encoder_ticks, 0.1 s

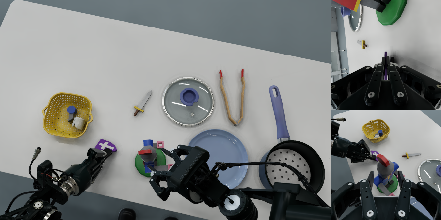R joints 94 -28 -26 119 -79 -1 -22, 297 7 203, 32 65 -69, 88 -48 -4, 52. L joints 8 24 -42 -98 45 21 5, 308 174 33, 70 -34 -62, -63 11 -77, 6. Camera 205 -28 992, 27 5 -96, 19 -98 0
3113,1726,1750,3403,1147,2042,1793,52,2135,2325,1575,936,2566,2288,2100,6

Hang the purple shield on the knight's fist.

3008,1631,1693,3320,933,1851,1963,54,2128,2367,1569,850,2571,2318,2150,0
